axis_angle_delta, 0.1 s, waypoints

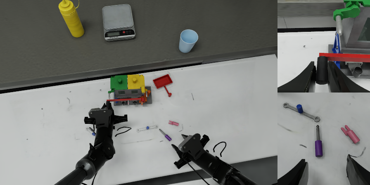R 229 -173 55, 58 35 -73, 52 -86 0, 48. L 404 94 95, 86 -7 -50, -9 -100 0, 13. Camera 161 1 794, 38 -5 -92, -14 -99 0

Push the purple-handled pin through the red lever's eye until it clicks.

right position: 0.0 1.3 0.3; rotation: 0.44 -0.54 0.72 4.9; gripper: 4.7
left position: 0.0 0.0 0.2; rotation: -0.93 -0.22 0.30 0.3; gripper: 0.0
